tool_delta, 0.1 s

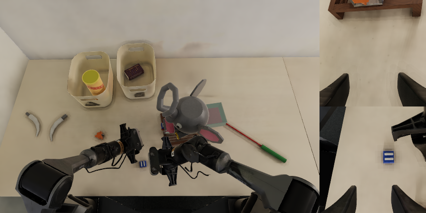R -12 771 124, -47 88 -7, -15 0 99, 37. L -103 863 246, 46 76 45, 31 34 -89, 54. Camera 915, -1 91 42, 100 1 0

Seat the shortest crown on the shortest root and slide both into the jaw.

R500502508500499500511 L466492477505475503501
